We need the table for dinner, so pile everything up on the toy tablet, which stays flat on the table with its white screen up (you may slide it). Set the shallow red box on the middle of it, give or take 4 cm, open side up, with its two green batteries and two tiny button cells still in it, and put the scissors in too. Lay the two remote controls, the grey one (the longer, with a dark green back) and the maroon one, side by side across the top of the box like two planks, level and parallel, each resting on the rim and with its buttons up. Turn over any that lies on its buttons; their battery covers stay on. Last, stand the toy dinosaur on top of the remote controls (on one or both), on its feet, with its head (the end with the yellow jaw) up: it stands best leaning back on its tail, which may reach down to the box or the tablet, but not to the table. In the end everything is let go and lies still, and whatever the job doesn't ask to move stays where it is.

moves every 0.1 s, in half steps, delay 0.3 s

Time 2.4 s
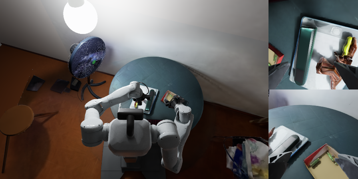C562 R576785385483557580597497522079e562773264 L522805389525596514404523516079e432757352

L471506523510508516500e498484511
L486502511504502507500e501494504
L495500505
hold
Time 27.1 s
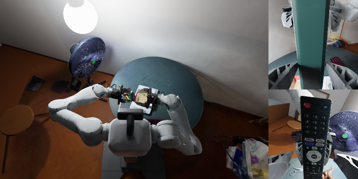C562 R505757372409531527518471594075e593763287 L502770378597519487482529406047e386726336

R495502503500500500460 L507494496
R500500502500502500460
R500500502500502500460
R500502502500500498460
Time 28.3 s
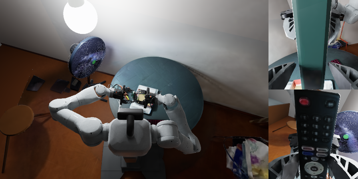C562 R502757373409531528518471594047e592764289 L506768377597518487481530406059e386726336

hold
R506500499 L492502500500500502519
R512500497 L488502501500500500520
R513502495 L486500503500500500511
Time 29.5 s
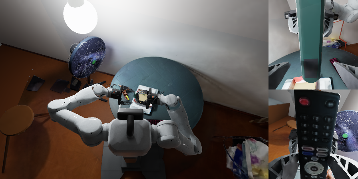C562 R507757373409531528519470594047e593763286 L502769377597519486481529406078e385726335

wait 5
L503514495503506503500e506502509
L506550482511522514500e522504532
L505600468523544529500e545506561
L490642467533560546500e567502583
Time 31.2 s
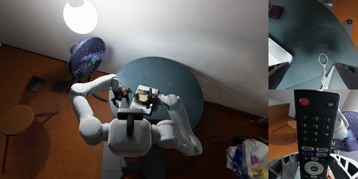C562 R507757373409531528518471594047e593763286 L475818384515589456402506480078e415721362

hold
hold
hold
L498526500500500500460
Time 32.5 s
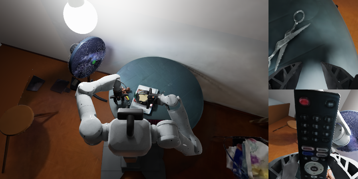C562 R507757373409531528518471594047e593763286 L471827388507591460401500484018e422724365

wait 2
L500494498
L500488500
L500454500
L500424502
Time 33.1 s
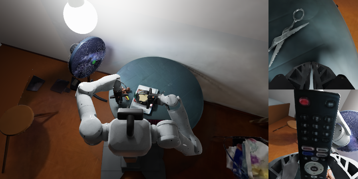C562 R507757373409531528518471594047e593763286 L471827388506591460401500484000e421723365

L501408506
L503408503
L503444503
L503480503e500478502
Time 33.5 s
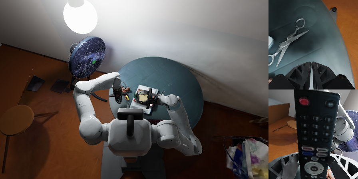C562 R507757373409531528518471594047e593763286 L471818387506591459401499484000e419719365

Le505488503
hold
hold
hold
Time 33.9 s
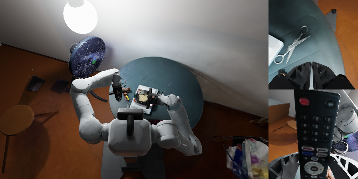C562 R507757373409531528518471594047e593762286 L471809388506591460401500484000e417713364

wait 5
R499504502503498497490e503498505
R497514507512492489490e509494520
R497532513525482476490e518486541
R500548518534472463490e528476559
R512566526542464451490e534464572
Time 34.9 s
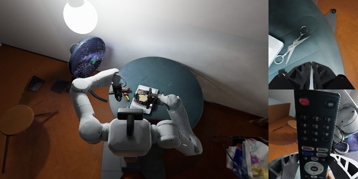C562 R506758373409532527516468593047e594762287 L471808388507591460401500484000e417712365

R537582536547460438490e537452578
R572592545547456427490e540440575
R612594556543456420490e538430567
R653586566539458415490e538424555
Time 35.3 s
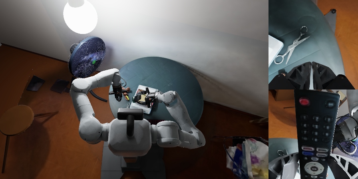C562 R509773377419556518477442578047e600755299 L471808388507591460401500484000e417712365

R685566569533462412490e534422541
R705540569525470414490e529424528
R705514560518476420490e525430517
R688494546513484431490e520442506
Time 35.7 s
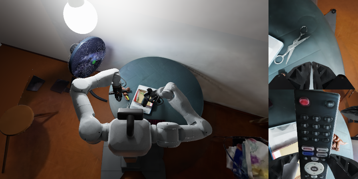C562 R538791388459590518423456546047e607741310 L471808388507591460401500484000e417712365

R648484533506490449490e515458501
R591484520503494470490e508474500
R537490510504498489490e504488499
R509496504
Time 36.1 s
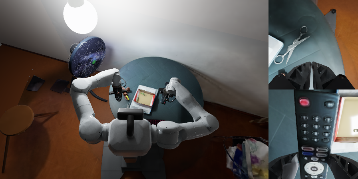C562 R575793397503597524405496530047e612730312 L471808388507591460401500484000e417712365

hold
hold
hold
L500502498502504500500e500500500
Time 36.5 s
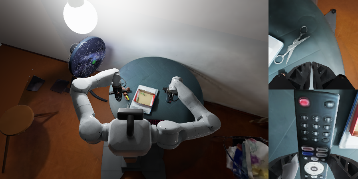C562 R580792398508597525404500529047e612728312 L471808388507591460401500484000e417712365

L501510494505510503500e500502500
L501522487509518504500e500506500
L508530482515526505500e500510500
L515532476519532502500e500510500
L525530474520536499500e500512500
L531528474522540497500e500514500
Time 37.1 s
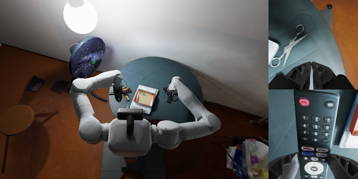C562 R580791398508597525404500530047e612728312 L471812386499594466400497496000e417713365

L542524476523542493500e502514500
L549516474522540491500e502514500
L551510473522538489500e500512500
L550504476518532488500e500510500
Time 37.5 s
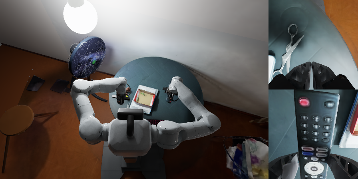C562 R580791398508597525404500530047e612728312 L476818383493599484403497524000e417715365

L540500478512524489500e500508500
L528500487508514492500e500506500
L513500493503506495500e500502500
L504500499
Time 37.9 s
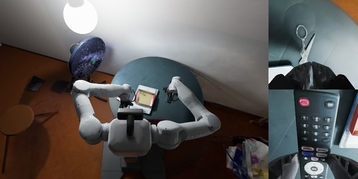C562 R580791398508597525404500530047e612728312 L485819379498600499411499545000e417717364

hold
hold
hold
L499502502500500500528
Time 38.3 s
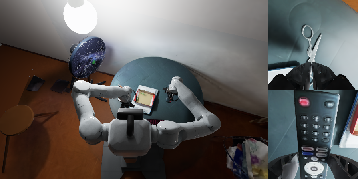C562 R580791398508597525404500530047e612728312 L487819378500600500412500547000e417717364

L498506500500500500528
L498526500500500500519
L500544498
L500538498
L500522498
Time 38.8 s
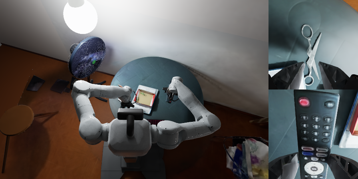C562 R580791398508597525404500530047e612728312 L487821378501600500412501548026e418718364

L502512500
L502510500
L502506500500500500473
L500504500500500500473
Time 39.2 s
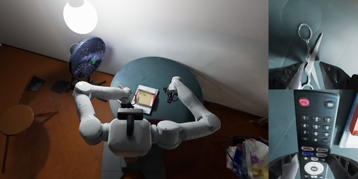C562 R580791398508597525404500530047e612728312 L487826378500600500412500548026e419721364

L502502500500500500486
L502502500500500500490
L500502500500500500490
L500502500500500500490
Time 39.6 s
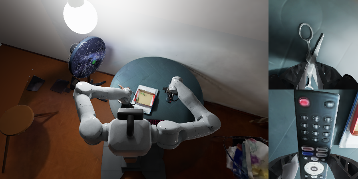C562 R580791398508597525404500530047e612728312 L487827378500600500412501548011e419722364

L489498496
L478494495
L483460496
L498426499
L505408503
L503408503
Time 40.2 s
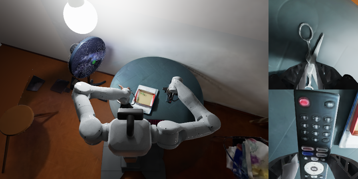C562 R580791398508597525404500530047e612728312 L483825377500600499412500547011e416719364

L503444503
L505478505
hold
hold
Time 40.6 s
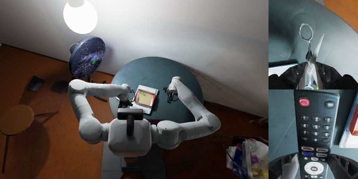C562 R580791398508597525404500530047e612728312 L484809377500600500412500547011e413712363

L505500503500496500490e507500503
L519502518500484500490e523500511
L538508540502470501490e548502521
L555512559502458501490e570504527
L571512567502446501490e587504529
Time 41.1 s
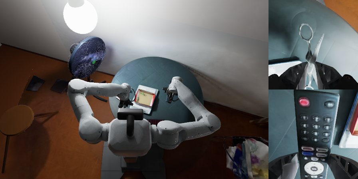C562 R580791398508597525404500530047e612728312 L486809378500600499410501543011e417711364

L583508573504438501490e601506526
L592502567504436501490e607506518
L596496557502436501490e609508511
L597492547502438500490e607508501
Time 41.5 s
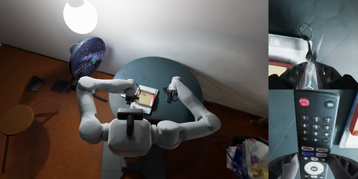C562 R580791398508597525404500530047e612728312 L497811389500600500401500513011e429712368

L594488533501442498490e598506495
L581486520500450498490e582504491
L562488510500464498490e563504489
L536492506500478500490e537502493
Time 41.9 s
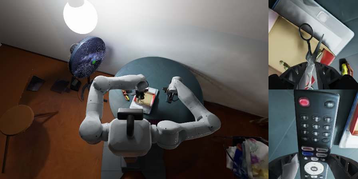C562 R580791398508597525404500530047e612728312 L517810398499600501406500467011e450713370

L513496503500490500490e516502496
hold
hold
hold
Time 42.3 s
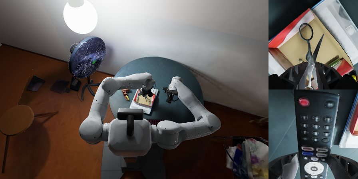C562 R580791398508597525404500530047e612728312 L528808400500600500415500447011e461714368

hold
L502520500
L502534500
L500538498
L500522500
L498518500
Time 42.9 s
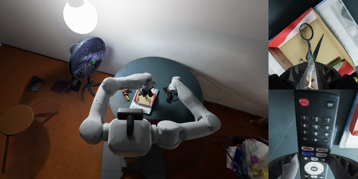C562 R580791398508597525404500530047e612728312 L528812400501600500416501446011e462715368

L500518502
L500520500500502500490
L500516500
L499514502
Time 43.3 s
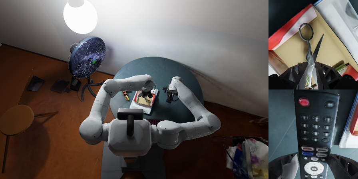C562 R580791398508597525404500530047e612728312 L528816400500600500416500446011e463718368

L500512502
L500512500
L500512500
L500510500
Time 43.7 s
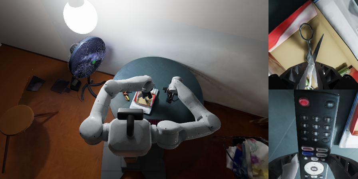C562 R580791398508597525404500530047e612728312 L528819400501600500416501446011e464720367

L500506500
L498504500
hold
hold
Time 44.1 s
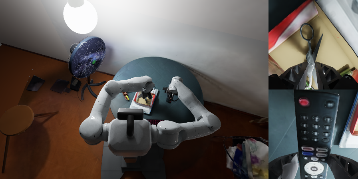C562 R580791398508597525404500530047e612728312 L528820401501600500416501446010e464721367

hold
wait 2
L498500500500502502514
L500500500500502502513
L502498500500500500510
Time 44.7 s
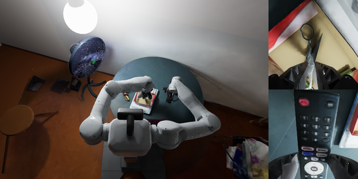C562 R580791398508597525404500530047e612728312 L528820401501600500416501446010e465721367

hold
hold
hold
L500478500
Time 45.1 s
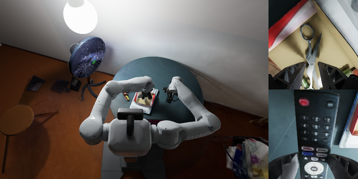C562 R580791398508597525404500530047e612728312 L528820401500600500415500447022e465720367

L500458500
L502454501500500500540
L502462500500500500540
L500480500500500500539
L500492500500500500520
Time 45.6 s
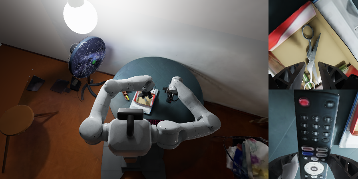C562 R580791398508597525404500530047e612728312 L528814401500600500415500447035e463718368

L500500498500500500508
hold
hold
hold
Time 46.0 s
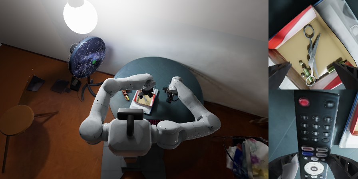C562 R580791398508597525404500530047e612728312 L528812400500600500415500447074e463716368

hold
L493498504498500499500e492502502
L474498512491504496500e475508506
L446500525484506493500e452516507
L415500539481506490500e432522508
L389500545479508489500e417526505
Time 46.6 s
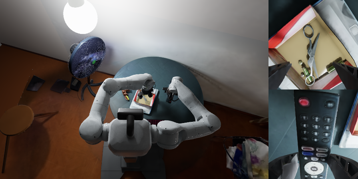C562 R580791398508597525404500530047e612728312 L527812401501600499415500448074e461716368

L371502545481510490500e414528500
L364506540486508491500e417528495
L368508531488508493500e424524491
L388508520490506494500e440518490
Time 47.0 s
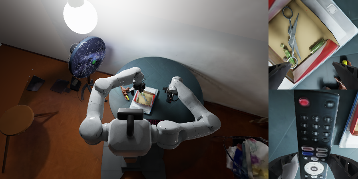C562 R580791398508597525404500530047e612728312 L505811409507598483410499456074e446721369

L429506513495502497500e463512492
L470504505e487506497
hold
hold
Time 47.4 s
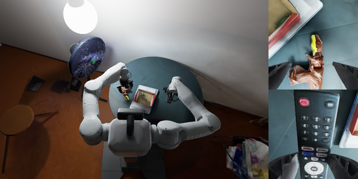C562 R580791398508597525404500530047e612728312 L483813414510597477409500460074e434724368

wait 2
R492504500e497504507
R466518502499502504490e492510518
R431532502497504507490e486516534
R402542503496504507490e477518551
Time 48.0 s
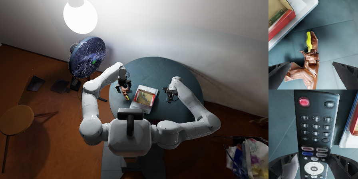C562 R580792398508596525405500530047e612729313 L482813414510597477408500460074e432725368

R385544499497502507490e470516563
R375544495e465512568
R378540490498498500490e460506573
R390536485499498496490e456498574
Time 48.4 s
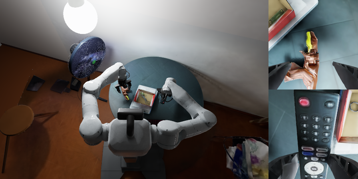C562 R565799398504597523406496534047e609731320 L482813414510597477408500460074e432725368

R412528486502498491490e458490567
R435522485504496491490e462484556
R456514490504496491490e471484542
R478508495503498493490e482488527
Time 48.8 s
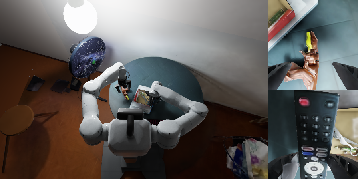C562 R540808395505597523406497535047e600732334 L482813414510597477408500460074e432725368

R491502498e493494512
hold
hold
hold
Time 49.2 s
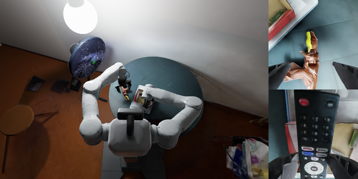C562 R534810394509597525406500534047e596730341 L482813414510597477408500460074e432725368

hold
R502506500
R502512500
R500516500
R500516500500498500490
R500514500e499486506
R501512498e500484508
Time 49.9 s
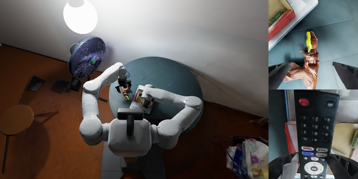C562 R534812394509596525406500534047e595730341 L482813414510597477408500460074e432725368

R502508501
R500506502
R500504500
hold
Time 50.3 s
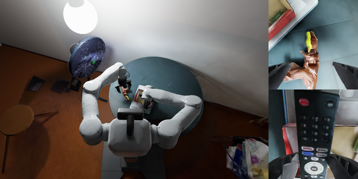C562 R534814394509596525406500533047e595729342 L482813414510597477408500460074e432725368

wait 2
R500502500500498500514
R500502500500498500508
R500502498500500500506
hold
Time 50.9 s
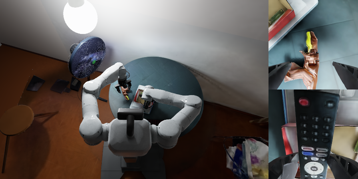C562 R534814394509596525405500533048e595729342 L482813414510597477408500460074e432725368

hold
hold
R500480500
R500460500
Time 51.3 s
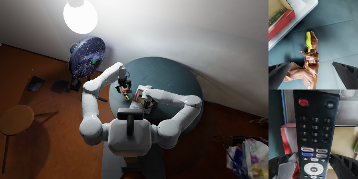C562 R534814394509596525405500533055e595728342 L482813414510597477408500460074e432725368

R499436504500500502521
R499426504500500502521
R499422506502500501512e509448504
R499422506e508444506
R502450508
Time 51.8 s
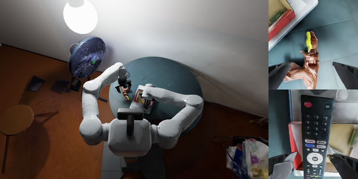C562 R535804393509597524406501533074e596724342 L482813414510597477408500460074e432725368

R499480506
hold
hold
hold
